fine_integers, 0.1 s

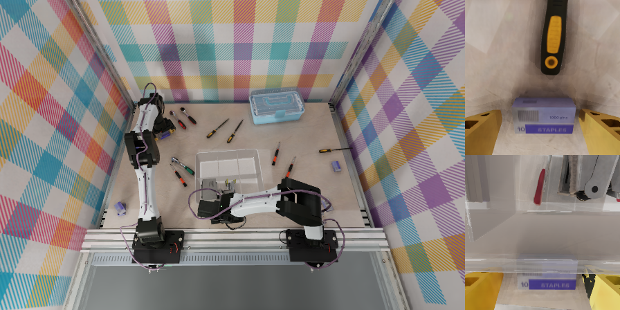R 95 33 17, 22 3 -97, 11 -99 0, 75. L 518 366 14, 6 5 -100, 55 -83 -1, 73. Camera -162 6 950, 51 0 -86, 0 -100 -1
9458,3340,1689,-31002,-1739,-3531,7453,51806,36554,1434,-29754,-8963,-1200,7265

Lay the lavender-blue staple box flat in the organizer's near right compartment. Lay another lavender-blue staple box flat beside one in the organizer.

9458,3340,1689,-31002,-1739,-3531,7156,51791,36553,1416,-29753,-8961,-1190,7041
